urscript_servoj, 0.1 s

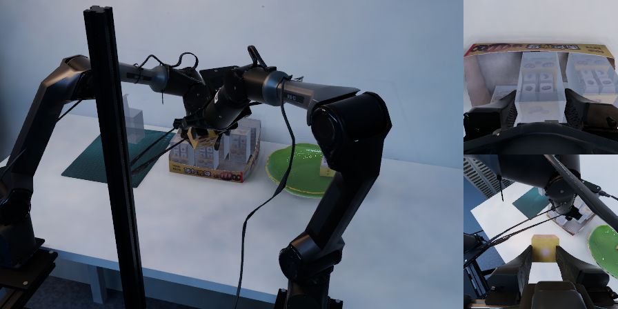R joints 48 71 -55 -3 34 8, 236 -35 245, 44 50 -75, 70 -71 -7, 39. L joints -37 124 -97 20 47 -49, 440 31 89, 41 0 -91, 0 100 0, 51. Camera -732 -358 803, 82 23 -52, 26 -96 0
servoj([0.8368, 1.2420, -0.9646, -0.0569, 0.5978, 0.1343]) # right
rq_move(156) # right
servoj([-0.6416, 2.1698, -1.6909, 0.3548, 0.8140, -0.8499]) # left
rq_move(124) # left

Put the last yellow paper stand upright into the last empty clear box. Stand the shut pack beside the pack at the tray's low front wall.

servoj([0.8426, 1.2463, -0.9649, -0.0584, 0.5765, 0.1303]) # right
rq_move(181) # right
servoj([-0.6501, 2.1819, -1.6660, 0.3763, 0.7788, -0.8714]) # left
rq_move(150) # left
